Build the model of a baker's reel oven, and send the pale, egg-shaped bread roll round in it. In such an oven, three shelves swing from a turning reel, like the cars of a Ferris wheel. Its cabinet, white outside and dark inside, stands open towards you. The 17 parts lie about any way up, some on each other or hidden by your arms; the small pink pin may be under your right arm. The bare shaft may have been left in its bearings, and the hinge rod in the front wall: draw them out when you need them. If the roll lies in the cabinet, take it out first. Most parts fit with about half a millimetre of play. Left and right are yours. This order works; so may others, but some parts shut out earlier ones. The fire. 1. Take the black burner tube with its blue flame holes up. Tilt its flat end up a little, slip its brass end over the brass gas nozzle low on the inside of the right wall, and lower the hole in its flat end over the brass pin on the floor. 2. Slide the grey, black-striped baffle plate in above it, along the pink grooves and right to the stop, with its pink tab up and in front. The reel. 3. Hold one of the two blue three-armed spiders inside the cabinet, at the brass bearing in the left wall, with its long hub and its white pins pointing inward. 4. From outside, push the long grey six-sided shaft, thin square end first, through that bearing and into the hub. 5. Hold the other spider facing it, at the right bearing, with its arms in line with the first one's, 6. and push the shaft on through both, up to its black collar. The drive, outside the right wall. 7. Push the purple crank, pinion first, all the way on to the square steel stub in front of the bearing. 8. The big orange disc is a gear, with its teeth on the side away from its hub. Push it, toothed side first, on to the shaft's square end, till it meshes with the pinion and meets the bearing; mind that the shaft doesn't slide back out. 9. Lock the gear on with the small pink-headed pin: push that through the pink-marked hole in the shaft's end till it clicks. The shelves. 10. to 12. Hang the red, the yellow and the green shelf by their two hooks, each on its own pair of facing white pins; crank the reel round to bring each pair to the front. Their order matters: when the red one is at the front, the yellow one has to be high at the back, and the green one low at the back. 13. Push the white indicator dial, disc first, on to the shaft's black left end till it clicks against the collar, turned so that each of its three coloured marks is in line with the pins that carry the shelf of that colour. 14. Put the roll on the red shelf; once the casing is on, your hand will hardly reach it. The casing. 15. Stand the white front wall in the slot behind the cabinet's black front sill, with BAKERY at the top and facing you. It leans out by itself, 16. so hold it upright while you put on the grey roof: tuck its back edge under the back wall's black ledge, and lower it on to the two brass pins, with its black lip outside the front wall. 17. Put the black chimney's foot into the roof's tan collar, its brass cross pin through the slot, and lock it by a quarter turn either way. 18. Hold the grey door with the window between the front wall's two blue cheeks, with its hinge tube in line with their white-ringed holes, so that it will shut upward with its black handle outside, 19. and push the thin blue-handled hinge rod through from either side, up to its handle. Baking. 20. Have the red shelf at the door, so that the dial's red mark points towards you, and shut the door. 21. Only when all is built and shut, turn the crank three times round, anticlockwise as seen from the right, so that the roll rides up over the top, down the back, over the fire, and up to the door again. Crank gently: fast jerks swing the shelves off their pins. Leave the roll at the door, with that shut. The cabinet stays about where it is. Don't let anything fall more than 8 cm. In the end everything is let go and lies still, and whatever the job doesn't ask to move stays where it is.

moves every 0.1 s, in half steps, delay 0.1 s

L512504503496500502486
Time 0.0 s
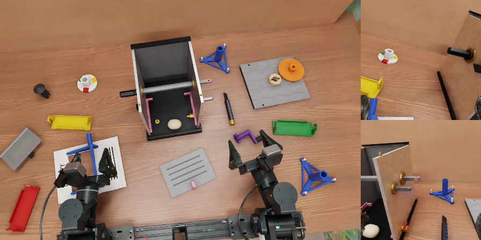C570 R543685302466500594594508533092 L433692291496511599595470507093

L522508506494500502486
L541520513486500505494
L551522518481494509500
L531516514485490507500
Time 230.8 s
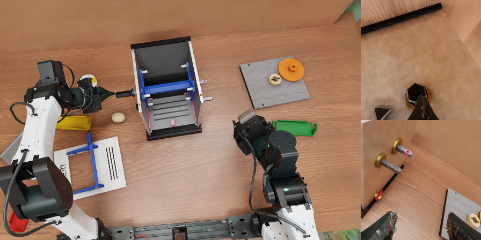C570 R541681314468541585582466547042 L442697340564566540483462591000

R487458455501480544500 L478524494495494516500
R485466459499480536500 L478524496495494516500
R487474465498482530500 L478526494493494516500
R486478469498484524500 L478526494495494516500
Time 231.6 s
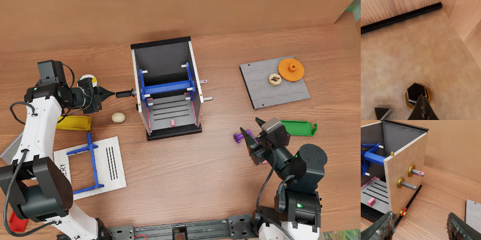C570 R543672306451528583584490553042 L442697340564565540483462591000

R493484479501492512500 L476526494495494516500
R493482479501494512500 L476526494495494516500
R491488481501494508500 L476526494493494516500
R491490485500494506500 L476526494493494516500
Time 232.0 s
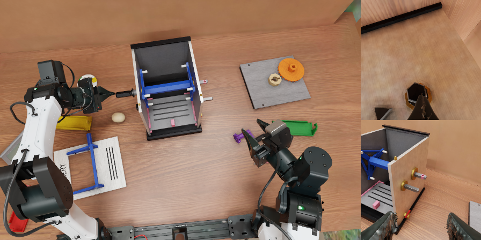C570 R543670305449525582584493554042 L442697340564566540483462591000

R493494489500496504500 L478524496495494514500
R495492492 L478524494495494514500
R495492492 L478524494495494514500
R495492492 L478524494493494514500
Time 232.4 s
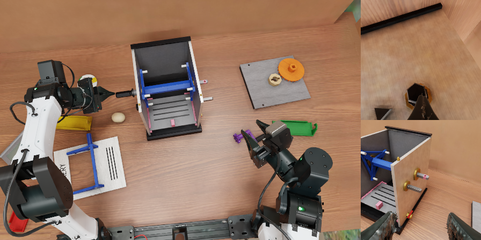C570 R543670304448525582583495555042 L442697340564566540483462591000

R495492492 L478524494493494514500
R495492492 L478524494493494514500
R495492492 L478524494495494514500
R496492494 L478524494495494514500
R498494496 L480522495495496512500
R498494498 L482522495495496512500
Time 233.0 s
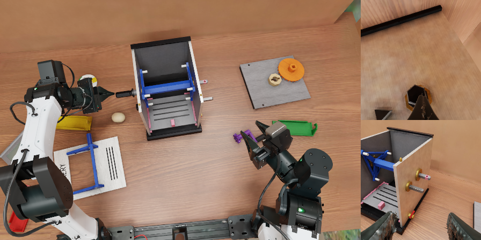C570 R542670303447525581583495555042 L441697340563566540483462591000

R500494500 L482520495495496512500
R500494500 L482522495495496512500
R500494500 L482520495495496512500
R500496500 L482520495495496512500
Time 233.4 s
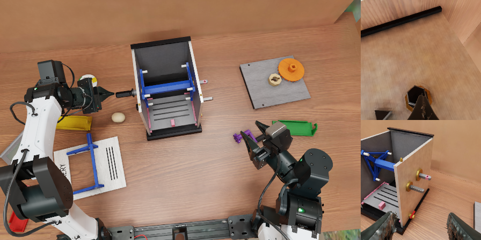C570 R542670303447524581583496556042 L441697340563567540483462591000

R500496500 L482520495495496510500
R500496500 L482520495495496510500
R500496500 L484520495495496510500
R500496500 L484520495495496510500
R500496500 L484520495495496510500
R500496500 L482520495495496510500
R500496500 L484520495495496510500
L484518495495498510500
L486516493495498508500
L486516495495498508500
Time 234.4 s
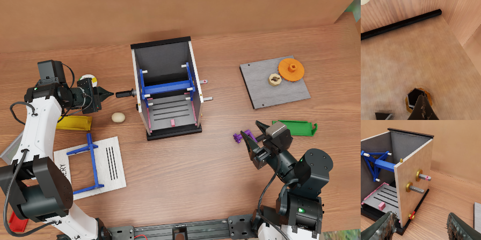C570 R542670303447524581583495556042 L441698340562568540483462591000

L486516495495498508500
L486516495495498508500
L484520493495498510500
L480524493495496512500
L477526490493496512500
L477528488493496514500
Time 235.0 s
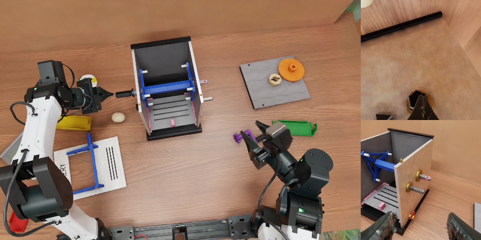C570 R542670303447524581583495556042 L440698340561569540483462591000

L481526489493498512500
L483526489493498510500
L485522489493498508500
L487522489495498508500
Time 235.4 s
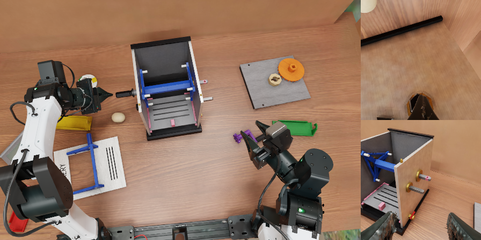C570 R542669303447524581583495556042 L440699340559570540484462591000

L494514494498500504500
L500506496498502500500
L498506496
L496506496
L494508496
L494508496
L494508498
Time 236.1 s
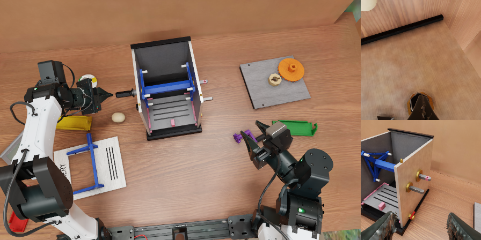C570 R542669303447524581583495556042 L440699340560570539483463591000

L494508498
L494508498
L494508498
L494506498
L496506498
L498504498
L498502498
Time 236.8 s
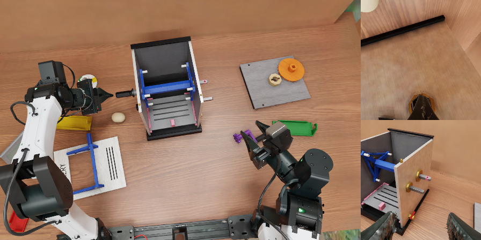C570 R542669303447524581583495556042 L440699339560570539484463592000

L496502498
L496502498
L498504498
L498502500
L498502500
L496502500
L496504500
L496502500
L498502500
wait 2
L496502500
L496502500
L500502500
L504502500
L510502501
L514502503498498500500
L520502503
L524500504496498500500
L524502504494498502500
L526500504494498502500
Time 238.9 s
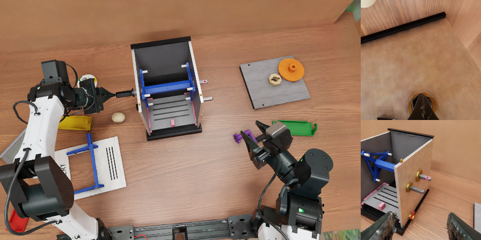C570 R542669303447524581583495556042 L442699340560570538484463592000

L526500504
L530496504
L534496504
L526496506498500498500
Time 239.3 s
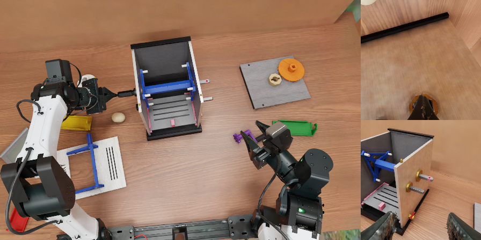C570 R542669303447524581583495556042 L444700340559572537485465592000

L518494505
L512494507498498498500
L508494507
L506494504
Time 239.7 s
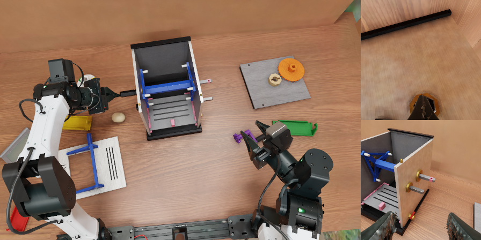C570 R542669303447524581583495556042 L445700340559572536484466593000

L506494504
L506492504
L506492504
L506492504
L506492504
L506492504
L506494504
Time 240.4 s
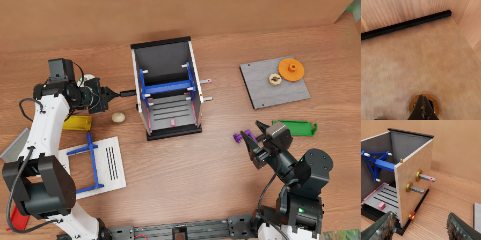C570 R542669303447524581583495556042 L445700340559572536484467593000

L506496502
L506496500
L506496500
L506498500
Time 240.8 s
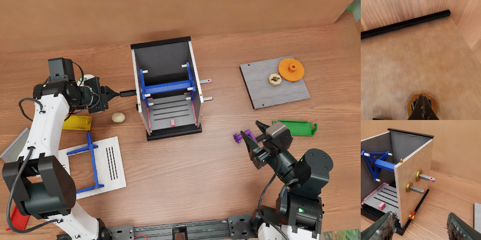C570 R542669303447524581583495556042 L445700340559572536483467593000

L506496500
L506496500
L506496500
L506496500
L506496500
L506498500
L504498500
L504498500
L504498500
L504498500
L504498500
L504496500
L504498500
L504498500
R502504500496502502505 L504498500
R502506502494504502505 L504498500
R506514506484512505500 L504498500
R511522511477520506500 L504498500
R515530517467526508500 L504498500
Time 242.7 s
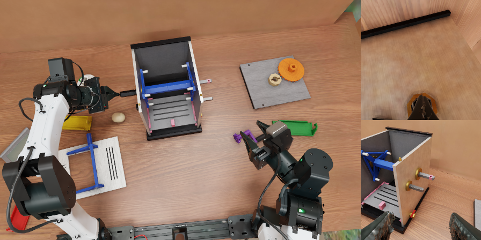C570 R543670303449526582584499554046 L445700340559572536483467593000

R518538521461532509500 L504498500
R522540524459536509500 L504498500
R524540522459540509500 L504498500
R526540522459542509500 L504498500
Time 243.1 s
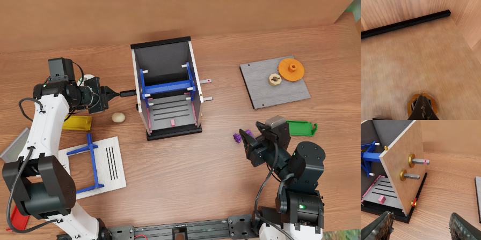C570 R544675305457540581590512542046 L445700340559572536483467593000

R528540522457542509500 L504498500
R528540522457542509500
R527540520459540509500 L504498500
R525538518461540509500
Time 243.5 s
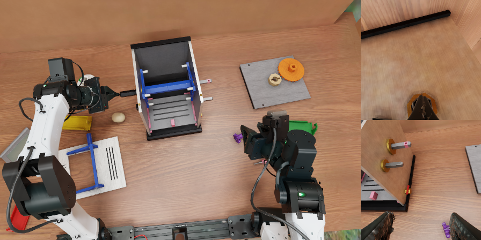C570 R546681308468556576595525521046 L445700340559572536483467593000

R523538516461538507500 L504498500
R521536516461538507500 L504498500
R521536516461538507500
R519538515459538507500 L504498500
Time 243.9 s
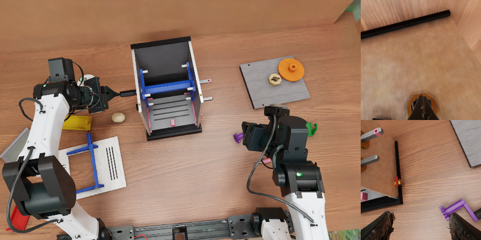C570 R549688310477572566595532497046 L445700340559572536483467593000

R519534515461538507500 L504498500
R517534515461536507500 L504498500
R517536513461536507500 L504498500
R515536513463534507500 L504498500
